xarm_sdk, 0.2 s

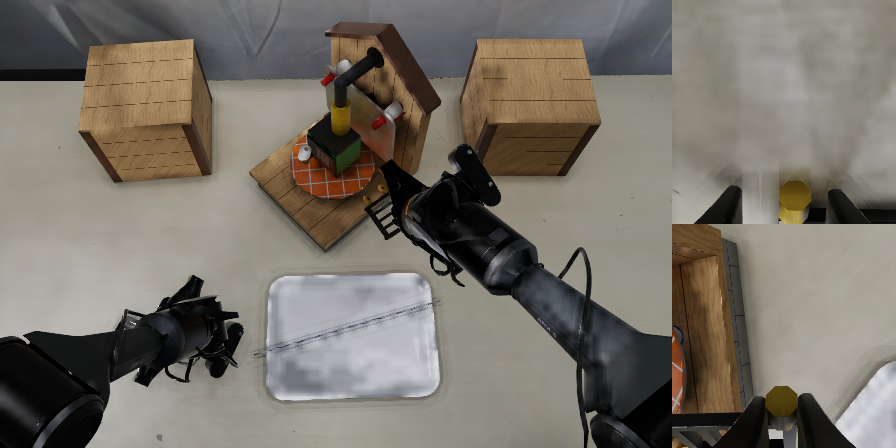R 357 -99 164, 44 -1 -90, -74 -57 -36, 11. L 241 281 17, 22 50 -84, -92 38 -1, 31. Camera 4 6 852, 45 0 -89, 0 -100 -1
right.set_servo_cartesian([356.6, -99.4, 164.5, -158.4, -14.6, -58.2])
right.set_gripper_position(99)
left.set_servo_cartesian([240.6, 280.7, 16.8, -179.1, 33.3, -112.1])
left.set_gripper_position(271)

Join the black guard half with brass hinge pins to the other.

right.set_servo_cartesian([372.1, -71.7, 161.7, -159.9, -25.4, -50.5])
right.set_gripper_position(0)
left.set_servo_cartesian([237.8, 282.6, 13.8, -180.0, 33.6, -112.0])
left.set_gripper_position(279)
